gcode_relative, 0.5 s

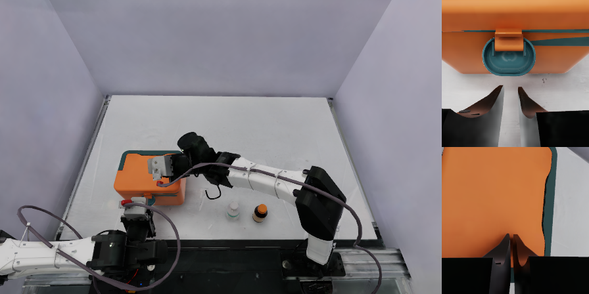R 277 171 171, 18 87 -47, 84 11 53, 0. L 153 232 87, 94 -1 -34, -1 -100 0, 15. Camera -96 9 839, 56 -2 -83, -2 -100 2

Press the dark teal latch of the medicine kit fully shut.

T1 G91 G1 X-0.2 Y-0.2 Z0.9 A-0.1 B0.1 C-0.1 S0.0
T2 G91 G1 X6.8 Y0.8 Z-1.0 A0.5 B0.1 C-0.4 S13.6
